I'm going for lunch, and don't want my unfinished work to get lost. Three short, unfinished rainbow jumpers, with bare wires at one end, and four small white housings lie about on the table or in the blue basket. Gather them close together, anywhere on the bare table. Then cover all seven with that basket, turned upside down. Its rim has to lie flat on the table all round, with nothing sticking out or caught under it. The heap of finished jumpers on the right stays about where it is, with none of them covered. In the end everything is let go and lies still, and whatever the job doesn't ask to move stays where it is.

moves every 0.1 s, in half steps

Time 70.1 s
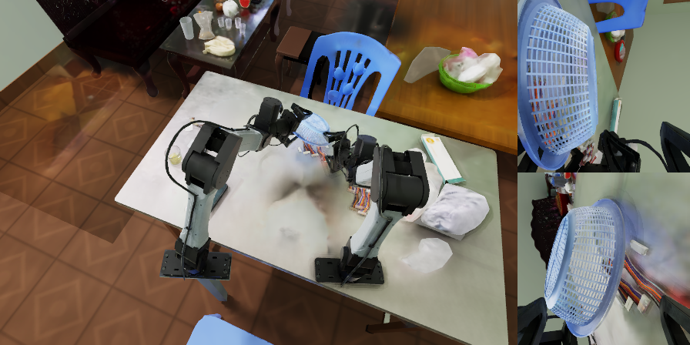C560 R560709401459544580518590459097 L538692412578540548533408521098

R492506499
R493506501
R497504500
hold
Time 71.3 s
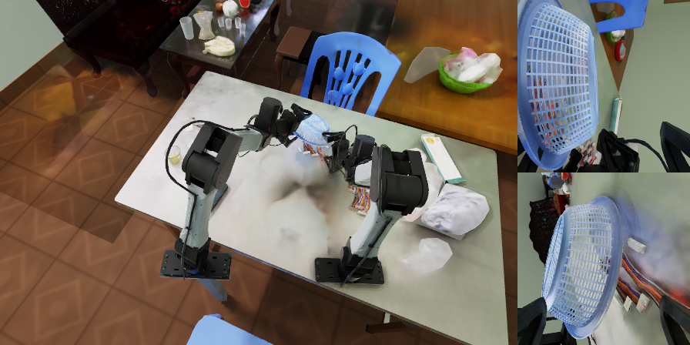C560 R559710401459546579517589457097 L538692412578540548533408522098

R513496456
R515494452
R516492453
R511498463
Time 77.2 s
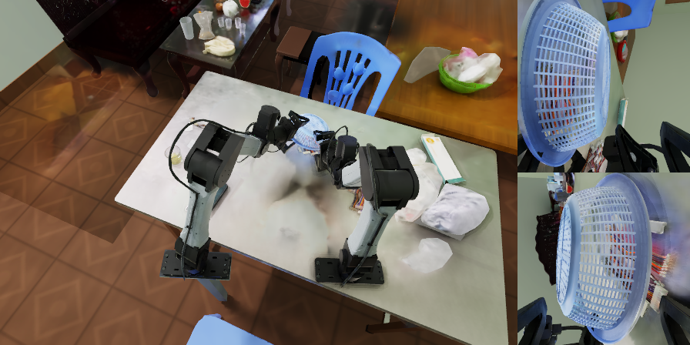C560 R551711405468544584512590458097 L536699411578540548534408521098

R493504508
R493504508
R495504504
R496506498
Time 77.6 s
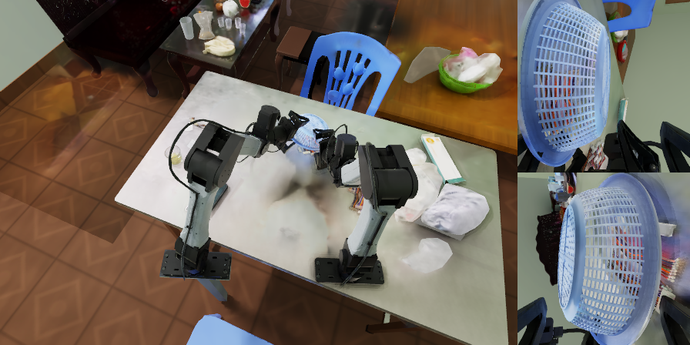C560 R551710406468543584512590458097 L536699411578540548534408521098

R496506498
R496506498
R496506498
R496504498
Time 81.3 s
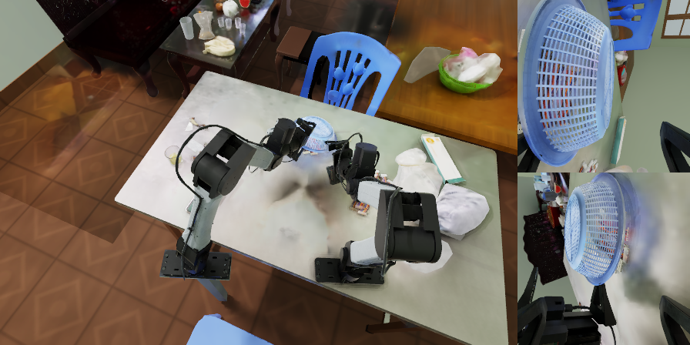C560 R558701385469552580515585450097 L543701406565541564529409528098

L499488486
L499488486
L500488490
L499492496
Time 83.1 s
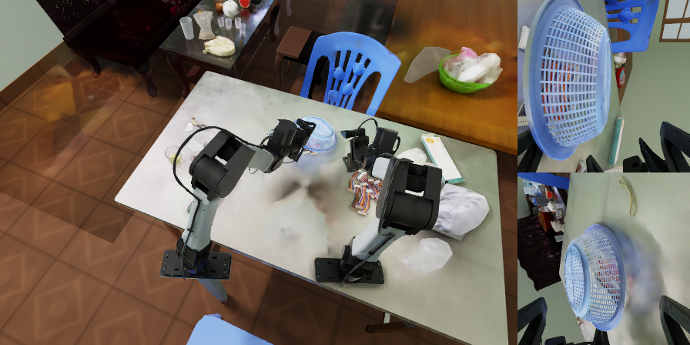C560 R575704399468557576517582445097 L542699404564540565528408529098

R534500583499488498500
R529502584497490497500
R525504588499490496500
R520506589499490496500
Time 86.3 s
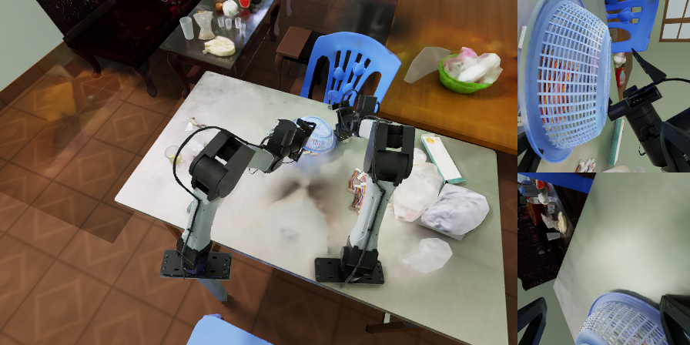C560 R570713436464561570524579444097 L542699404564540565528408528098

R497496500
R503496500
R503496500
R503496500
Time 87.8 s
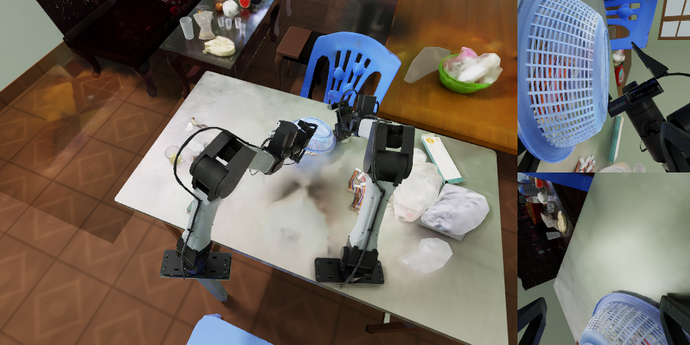C560 R570713436463561570523579443097 L544699403565539565528408527098

L498526488497498503500
L494532492494498505500
L492540493492496509500
L492546496490496510500
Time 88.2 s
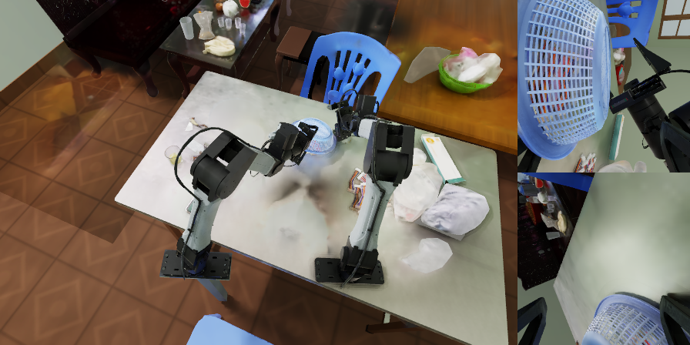C560 R570713436463561570523579443097 L544700401565540565528408528098

L489552496489496512500
L490552498489498512500
L492554499489498512500
L493552501490498510500
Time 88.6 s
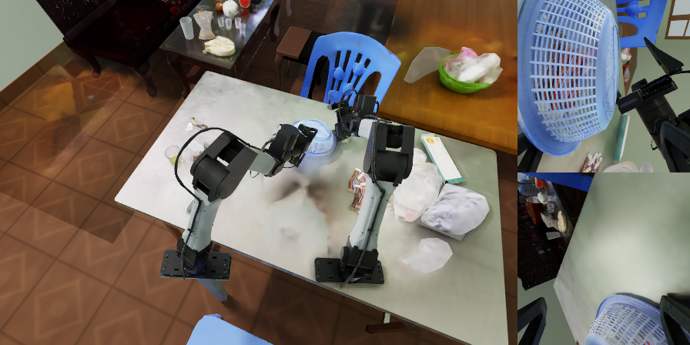C560 R570713436463561570523579443097 L544702401564543563531410531098

L493548501492498509500
L489546496493498508500
L484546493493498508500
L475548485493498508500
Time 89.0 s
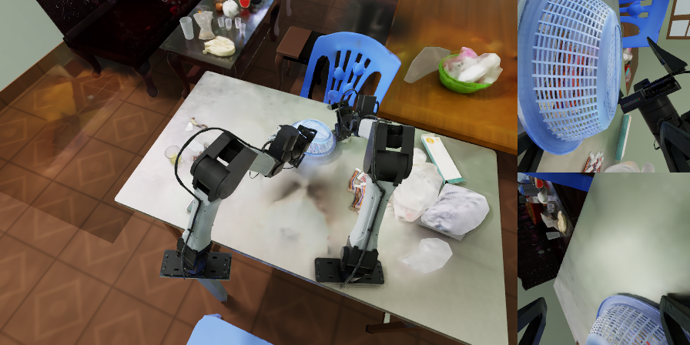C560 R570713436463561570523579443097 L543704400564544563531410531098

L468542477493498508500
R513496503 L463530473495498507500
R525494505 L462510472
R530486509 L452472472493498508500
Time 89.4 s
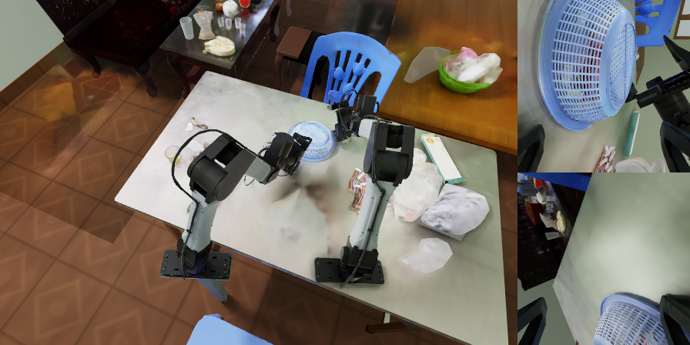C560 R570713436464562570523578442097 L538708394562549561534413535098

R540472514 L441448471487498516500
R541448513506496501500 L441414478479498525500
R539430510506494501500 L442394495475498530500
R532416482498480494500 L457380517481500528500
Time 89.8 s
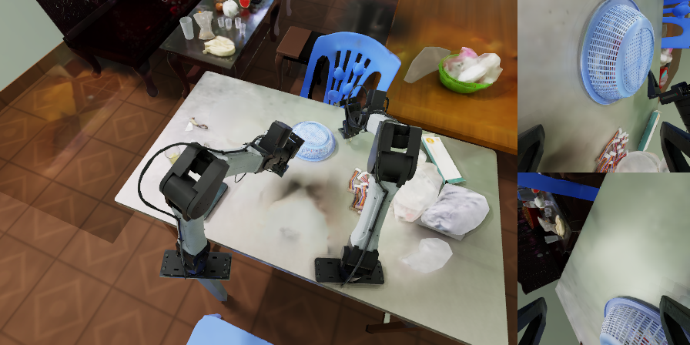C560 R577709435463565567522575438097 L528697387550571550548429551098

R528398462496468488500 L470372530488502523500
R526386446499454483500 L483416527494502512500
R524386437501446479500 L492458525
R521402437504446479500 L493492516
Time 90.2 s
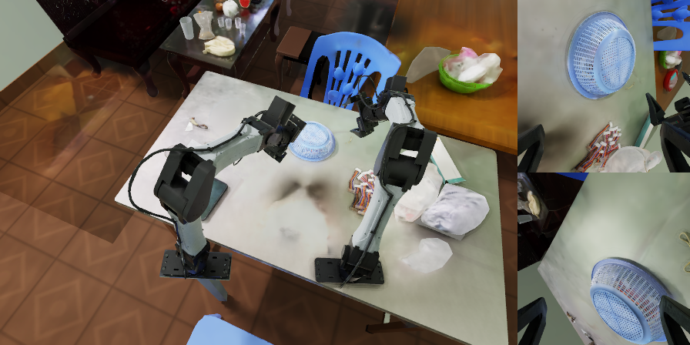C560 R581696422456576548536564432097 L527684389546576547553434554098

R519416444505446481500 L492502512
R513442472510460484500 L493500513
R508466501517474489500 L493500513
R502494506510484497500 L496500514
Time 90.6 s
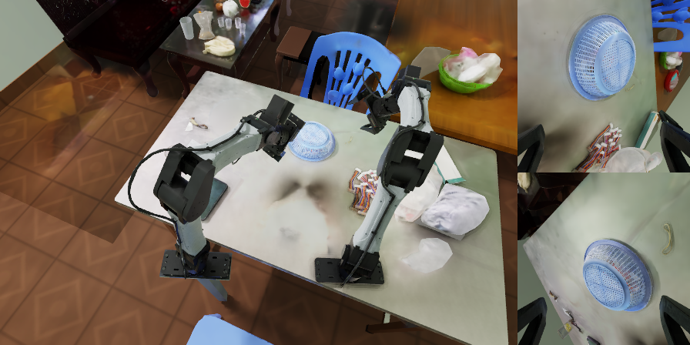C560 R583687416454578542552562441097 L526683390546576547553434554098

R500500503504490502500 L499504508
R500500503503494503500 L501510504
R501500504 L501514502
R501506504 L500512500
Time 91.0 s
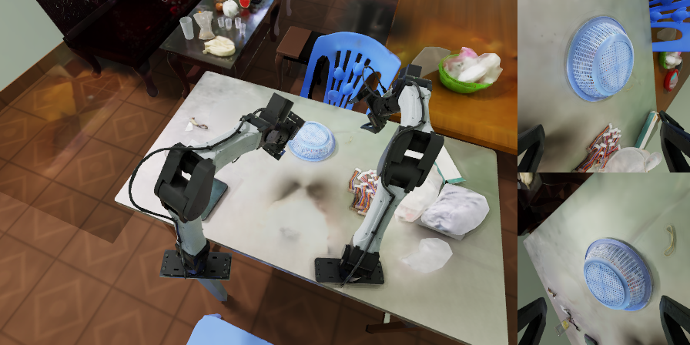C560 R582685416453578542554563444097 L526683390546576547554435553098

R503508503 L500508500
R501512502
R500514500
R500512500
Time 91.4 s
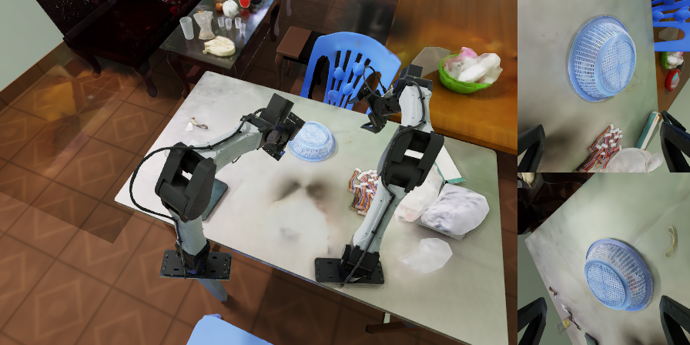C560 R583686417452577542553564444097 L526684390546576546554435554098

R500506500
hold
hold
hold
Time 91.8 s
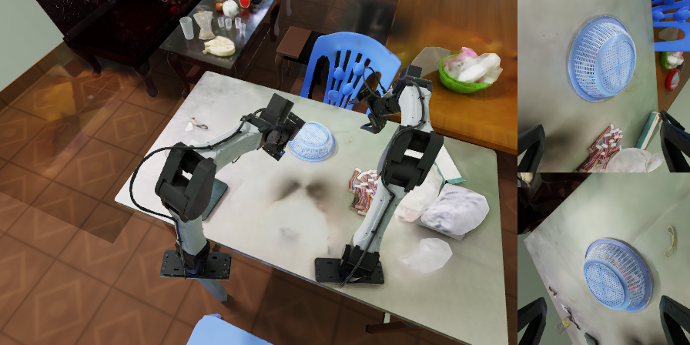C560 R583687417452577541553563444097 L526684390546576546554435554098

hold
hold
hold
hold
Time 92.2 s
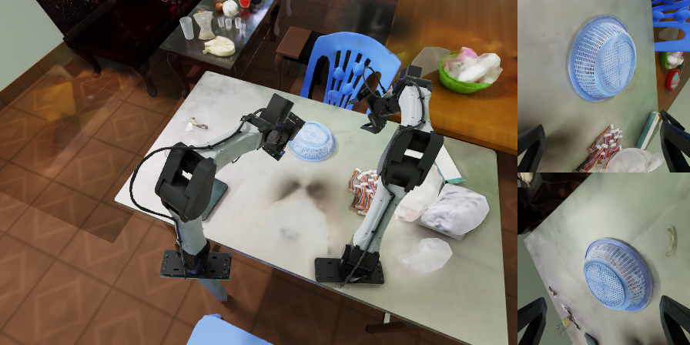C560 R583687417452577541553563444097 L526684390546576546554435554098

hold
hold
hold
hold
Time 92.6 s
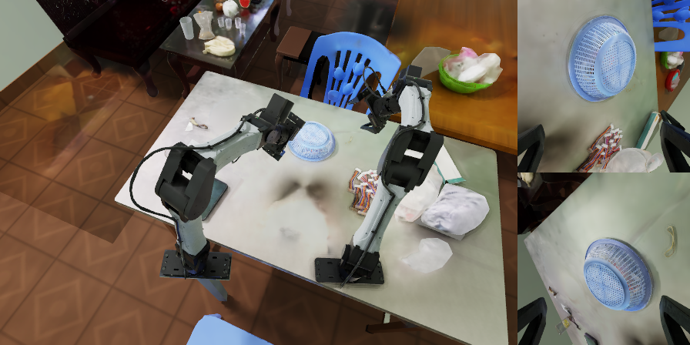C560 R583687417452577541553563444097 L526684390546576546554435554098

hold
hold
hold
hold
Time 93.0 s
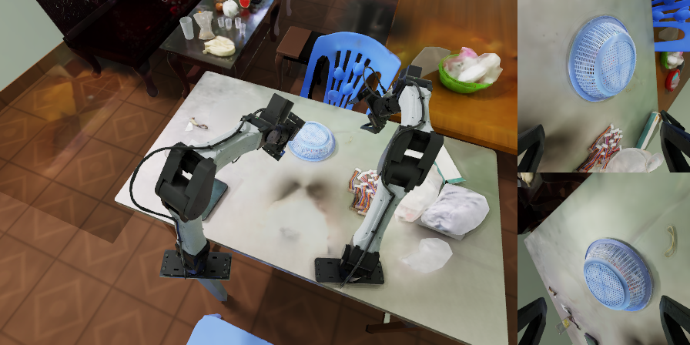C560 R583687417452577541553563444097 L526684390546576546554435554098

done
